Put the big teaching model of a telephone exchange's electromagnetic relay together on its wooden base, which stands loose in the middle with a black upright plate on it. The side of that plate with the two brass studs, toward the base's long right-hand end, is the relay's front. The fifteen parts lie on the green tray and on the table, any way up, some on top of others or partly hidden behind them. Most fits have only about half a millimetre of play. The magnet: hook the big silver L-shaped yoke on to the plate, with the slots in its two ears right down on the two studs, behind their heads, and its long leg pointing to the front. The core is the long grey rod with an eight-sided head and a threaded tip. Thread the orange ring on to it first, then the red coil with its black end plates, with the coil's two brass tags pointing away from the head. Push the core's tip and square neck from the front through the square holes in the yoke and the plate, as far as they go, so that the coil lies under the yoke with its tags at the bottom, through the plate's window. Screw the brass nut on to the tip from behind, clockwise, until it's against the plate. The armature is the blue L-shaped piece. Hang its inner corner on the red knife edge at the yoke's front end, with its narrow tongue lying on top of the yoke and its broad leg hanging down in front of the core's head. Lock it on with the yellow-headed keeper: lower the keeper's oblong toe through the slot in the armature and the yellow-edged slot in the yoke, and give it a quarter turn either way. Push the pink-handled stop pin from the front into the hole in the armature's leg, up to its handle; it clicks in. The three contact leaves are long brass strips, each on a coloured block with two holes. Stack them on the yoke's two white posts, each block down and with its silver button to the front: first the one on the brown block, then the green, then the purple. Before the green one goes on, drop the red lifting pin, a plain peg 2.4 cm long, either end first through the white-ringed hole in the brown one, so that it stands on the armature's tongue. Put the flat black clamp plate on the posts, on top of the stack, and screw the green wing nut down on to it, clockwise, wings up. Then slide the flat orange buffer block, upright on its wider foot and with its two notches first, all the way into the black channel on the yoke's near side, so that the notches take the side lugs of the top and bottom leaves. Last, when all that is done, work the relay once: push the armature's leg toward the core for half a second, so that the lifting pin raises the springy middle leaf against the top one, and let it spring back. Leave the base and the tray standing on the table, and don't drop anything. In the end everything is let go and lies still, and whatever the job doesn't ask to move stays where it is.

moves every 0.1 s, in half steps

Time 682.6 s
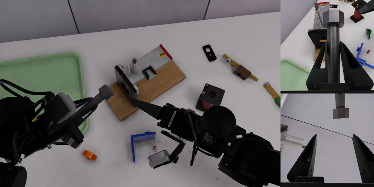C569 R502662311411507545480406474052 L480667309571536561560516421018

R480494499511498496500
R482498499508498497500
R484498500508498497500
R484500500508498497500
R484498500508498497500
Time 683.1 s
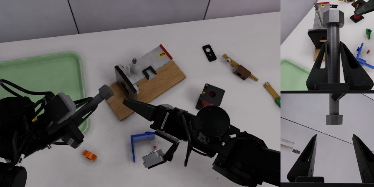C569 R498660310410505543479408466052 L480667309571536561560516421018

R488500500507498497500
R492502501
R496504501
R498504500
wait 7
R482502510498502502493
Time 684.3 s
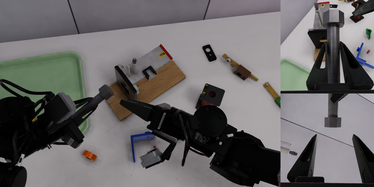C569 R496660310410505543478409464050 L480667309571536561560516421018

R469502518496502501493
R469506518496500499495
R473508516
R476506513
R480504511
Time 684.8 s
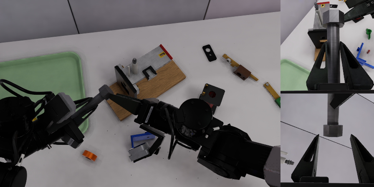C569 R490660313410505543478409464045 L480667309571536561560516421018

R485504508498502502500
R487504508
R487502508
R486500510
R486500510
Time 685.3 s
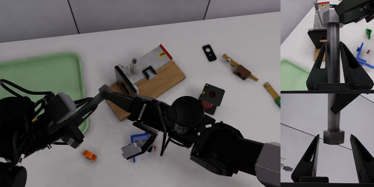C569 R487660315410505544478409465045 L480667309571536561560516421018

R491502507
R495502503
hold
R500498502498500500460
R500498502498500500460
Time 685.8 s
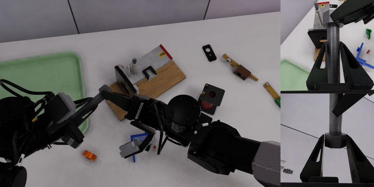C569 R486661315410506543478409465030 L480667309571536561560516421018

R500498502500500502470
R502498502500500502471
R500498500500500502471
R500498500500500500471
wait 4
L500500498500500500515
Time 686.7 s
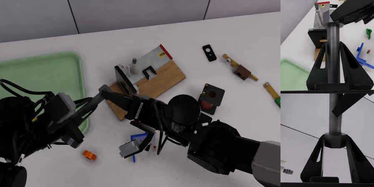C569 R486661315410506543478409466030 L480667309570536561560516421018

L500500500500500500515
L500500498500500500512
hold
R502496500
R502494500
R502496500
L482492485
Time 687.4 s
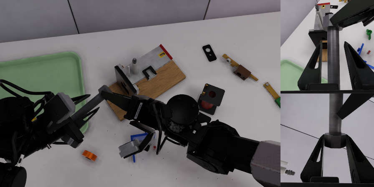C569 R486662316410506543477409466030 L479667309571536561560516421031

L464484470
L449474462
L449472460
R528488504 L467478477
R553478508 L485488494
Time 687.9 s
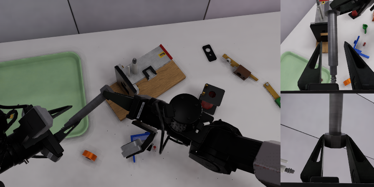C569 R488661316410507543477409466030 L471663301570536561560517422031

R565468512 L496496499
R570466508
R574472507
R566480508
R566490506 L496522497487496504540
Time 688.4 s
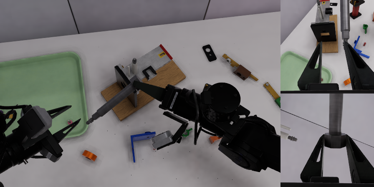C569 R504656319410506543478408466030 L471663301570537561560516422038

R570502506 L495542491475492506540
R564504507 L499540492475492506527
R562510507 L501540490475494504508
R566518508 L499542490475494506500
R561522509 L498540490477494507500
